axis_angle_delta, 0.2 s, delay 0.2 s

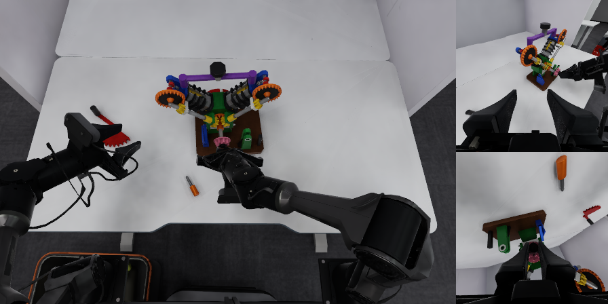R 304 7 120, 64 25 -73, -9 96 26, 17. L 287 226 237, 65 -58 -48, -67 -74 0, 57. Camera -1 3 849, 39 -1 -92, 1 -100 2

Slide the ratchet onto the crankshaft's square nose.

right position: 0.1 0.1 -0.3; rotation: -1.00 -0.02 0.00 7.6; gripper: 0.0
left position: 0.0 0.0 0.0; gripper: 5.8
